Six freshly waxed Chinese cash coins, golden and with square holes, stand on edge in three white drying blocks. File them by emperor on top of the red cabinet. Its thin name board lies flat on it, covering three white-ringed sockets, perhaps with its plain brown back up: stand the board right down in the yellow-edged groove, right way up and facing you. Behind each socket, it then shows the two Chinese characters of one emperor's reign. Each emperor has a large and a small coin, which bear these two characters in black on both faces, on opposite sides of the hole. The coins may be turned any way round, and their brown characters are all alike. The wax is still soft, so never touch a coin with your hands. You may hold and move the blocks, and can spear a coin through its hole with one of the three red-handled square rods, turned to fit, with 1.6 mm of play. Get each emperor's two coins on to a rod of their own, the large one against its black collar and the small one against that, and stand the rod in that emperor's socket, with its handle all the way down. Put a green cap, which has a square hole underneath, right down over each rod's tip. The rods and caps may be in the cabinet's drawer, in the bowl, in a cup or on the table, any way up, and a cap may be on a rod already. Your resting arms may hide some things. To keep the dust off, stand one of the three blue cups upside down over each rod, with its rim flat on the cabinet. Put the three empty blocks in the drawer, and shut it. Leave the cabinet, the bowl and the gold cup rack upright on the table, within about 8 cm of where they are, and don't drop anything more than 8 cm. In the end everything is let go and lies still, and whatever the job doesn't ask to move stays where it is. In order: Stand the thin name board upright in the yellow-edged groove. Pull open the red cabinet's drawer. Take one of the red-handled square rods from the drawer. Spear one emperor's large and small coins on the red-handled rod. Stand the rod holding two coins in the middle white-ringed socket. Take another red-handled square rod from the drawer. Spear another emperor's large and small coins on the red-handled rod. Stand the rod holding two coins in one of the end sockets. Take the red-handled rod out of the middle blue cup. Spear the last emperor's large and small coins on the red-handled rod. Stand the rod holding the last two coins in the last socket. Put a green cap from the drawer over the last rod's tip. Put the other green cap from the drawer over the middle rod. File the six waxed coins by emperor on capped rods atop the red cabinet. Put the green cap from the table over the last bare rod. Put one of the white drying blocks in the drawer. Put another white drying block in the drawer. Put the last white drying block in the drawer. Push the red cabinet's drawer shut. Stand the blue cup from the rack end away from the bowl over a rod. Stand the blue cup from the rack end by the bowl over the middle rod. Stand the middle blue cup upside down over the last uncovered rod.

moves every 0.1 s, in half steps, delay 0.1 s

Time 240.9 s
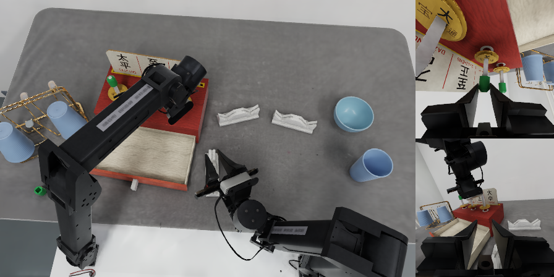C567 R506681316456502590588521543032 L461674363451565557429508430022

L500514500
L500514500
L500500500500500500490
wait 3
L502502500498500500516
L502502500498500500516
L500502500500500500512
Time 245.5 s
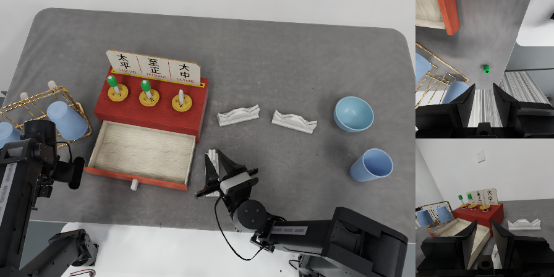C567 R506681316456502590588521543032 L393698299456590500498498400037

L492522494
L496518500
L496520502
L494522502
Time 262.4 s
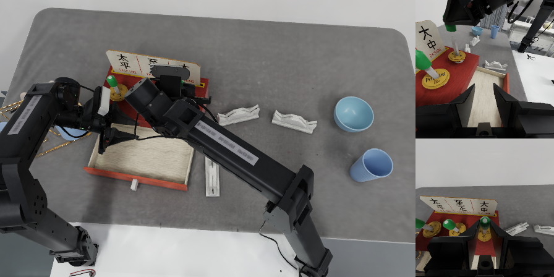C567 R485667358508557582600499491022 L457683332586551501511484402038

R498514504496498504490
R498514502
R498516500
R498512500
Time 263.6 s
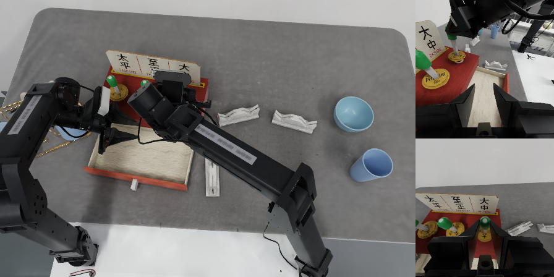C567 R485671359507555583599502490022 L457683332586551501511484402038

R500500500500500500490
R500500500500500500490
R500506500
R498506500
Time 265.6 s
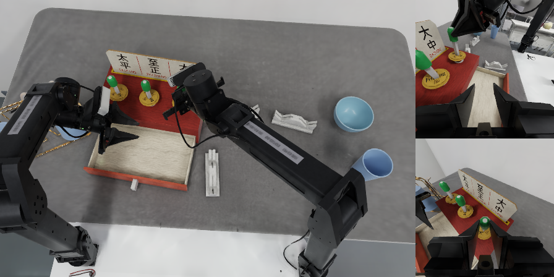C567 R485672357454560566582500557022 L457683332586551501511484402038

R496492498
R498494500
hold
hold
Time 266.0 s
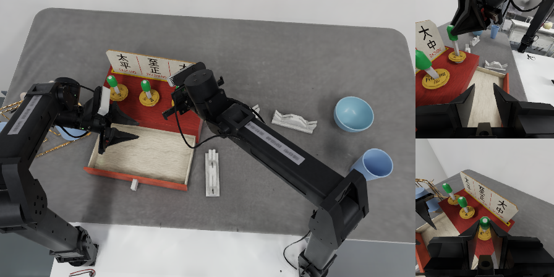C567 R484671357453559566581500558022 L457683332586551501511484402038

hold
R500506500
R500512500
R500512500
R500512502
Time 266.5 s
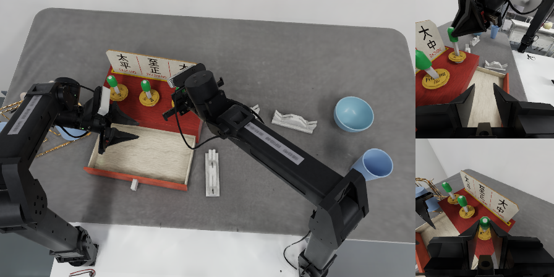C567 R484672357453558566581500558022 L457683332586551501511484402038

R500514502
R500516500
R498516500
R498518502
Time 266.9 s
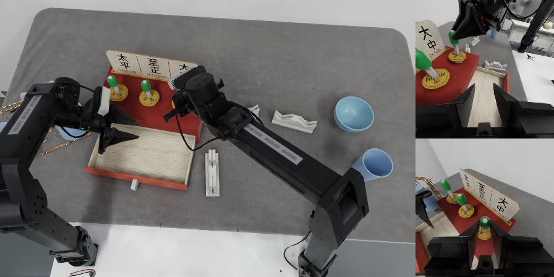C567 R484674357452558566581500558022 L457683332586551501511484402038

R498516502
R500514500
R502514498
R502514498
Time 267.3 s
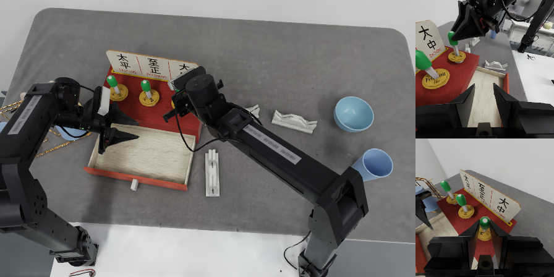C567 R484674358452557567581501558022 L457683332586551501511484402038

R502514498
R502514498
R502514498
R502514496
R502512496
R502512496
R502512496
R502512496
R502510498
R500500500500500500490
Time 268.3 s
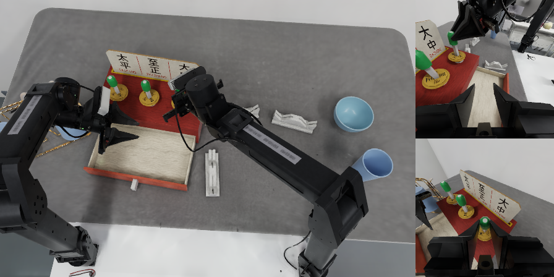C567 R484674358452556567581501558022 L457683332586551501511484402038

hold
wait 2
R502502498498500500516
R502502500500500500516
R500498500500500500512
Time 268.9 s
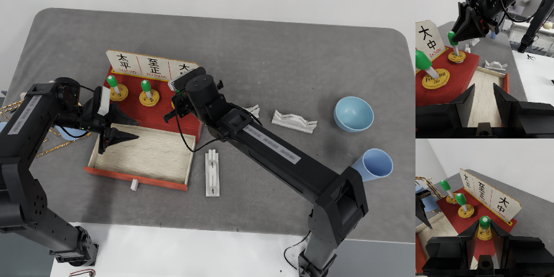C567 R485679357454561564581500558034 L457683332586551501511484402038

R494470508508500506500
R494468508508500506500
R496478506506500504500
R496486504
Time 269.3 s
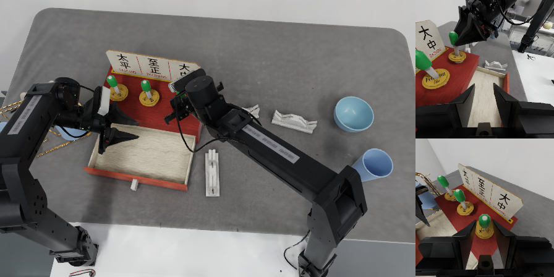C567 R484676357453559566581500558036 L457683332586551501511484402038

R498492502
R500496500
R513484481
R526472462
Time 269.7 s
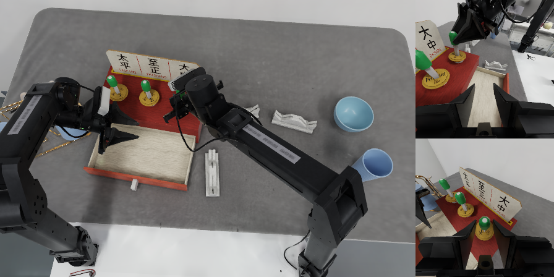C567 R486673356452557566581500558036 L457683332586551501511484402038

R531484450496506500500
R529508446492512498500
R527536444486518493500
R527542444484520493500
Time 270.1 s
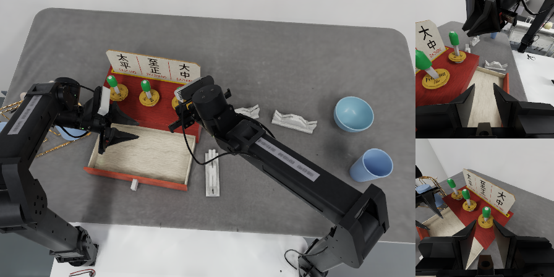C567 R490673345457560567584501554036 L457683332586551501511484402038

R529542444484522495500
R531542444484522495500
R531542444486524495500
R531542444486524495500
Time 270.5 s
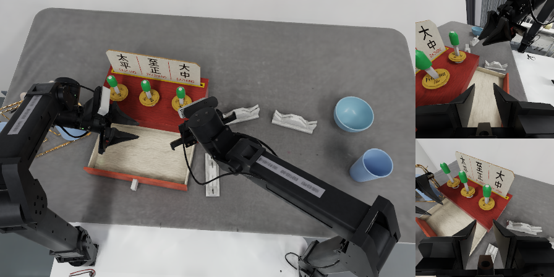C567 R494679335465566566590503544036 L457683332586551501511484402038

R531540444486524495500
R531540444486524495500
R532540442486524495500
R534540442486524493500
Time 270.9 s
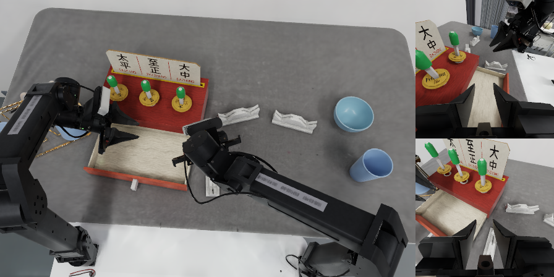C567 R498686324475572564595504532036 L457683332586551501511484402038

R536540442486524493500
R536540442486524493500
R536540442486524493500
R535538444488524493500
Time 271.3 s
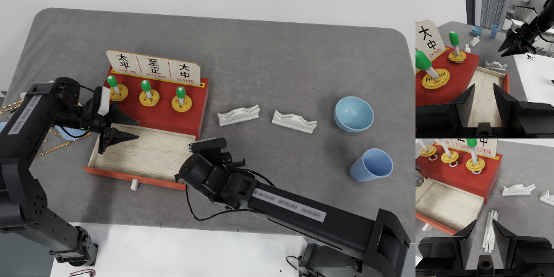C567 R503693313485578560598503520036 L457683332586551501511484402038

R530524466492518494500
R528522474494516496500
R526522474494516496500
R524524469494514494500
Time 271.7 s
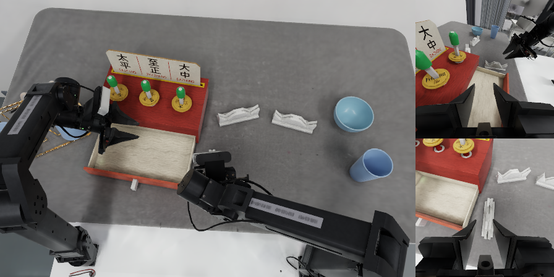C567 R506697306492582557599503510036 L457683332586551501511484402038

R521518481496510494500
R518518495498506494500
R514520505500504494500
R511520509500504494500
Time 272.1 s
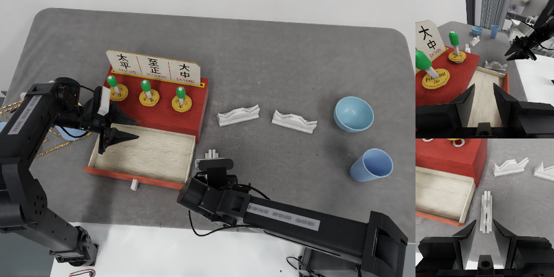C567 R507700304494583556600502507036 L457683332586551501511484402038

R509518509
R509516509
R509518509
R510518507
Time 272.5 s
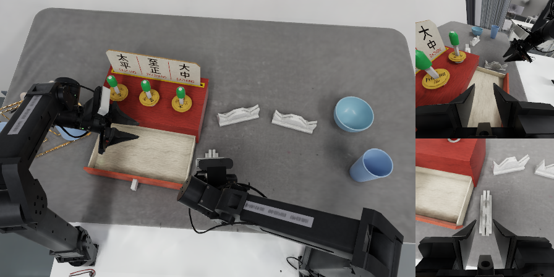C567 R508703306495583556600502506036 L457683332586551501511484402038

R510512503
R508506500
R508504500
R508504500
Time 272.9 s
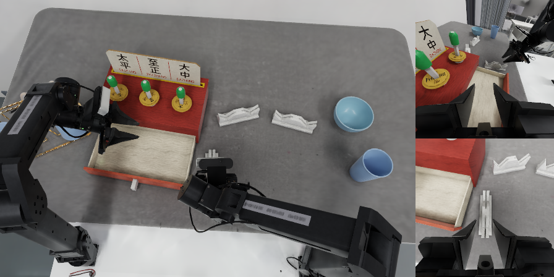C567 R508704306495583556600502506036 L457683332586551501511484402038

R508504500
R508504500
R508504500
R508502500
R506502500
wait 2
